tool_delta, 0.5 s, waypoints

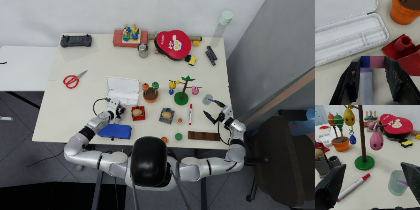R 279 853 313, -67 17 73, 74 1 67, 82. L -209 923 334, 37 68 63, 88 -5 -47, 33. Camera 1004, 0 94 35, 100 0 0

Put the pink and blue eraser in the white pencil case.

R500500500500500500501 L511456532522503485467
